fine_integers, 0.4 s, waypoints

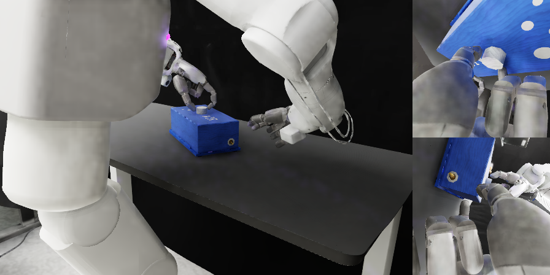R 371 -197 91, -35 87 -35, -85 -14 50, 25, tips -41 -82 195, -38 -113 194, -19 -80 97, 0 -82 92, 20 -87 81. L 387 8 113, -14 -31 -94, 90 -44 1, 40, tips -46 76 198, -43 124 198, -17 78 100, 1 80 93, 21 82 84. Camera -416 -699 347, 73 62 -30, 65 -76 0
37053,-19693,9089,-14921,17869,15386,2482,-4123,-8244,19469,-3791,-11311,19424,-1916,-7983,9658,25,-8203,9244,2003,-8744,8095,38694,806,11273,24729,15417,-4278,4004,-4605,7617,19771,-4350,12424,19832,-1661,7817,10029,124,7962,9297,2083,8236,8412

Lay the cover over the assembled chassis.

37041,-19690,9079,-14903,17858,15414,2624,-4090,-8329,19432,-3750,-11191,19379,-1923,-7994,9646,25,-8204,9243,1998,-8750,8089,38884,1192,13860,24811,15518,-4114,4187,-4552,7728,19737,-4306,12311,19806,-1661,7817,10029,119,7969,9288,2083,8236,8411
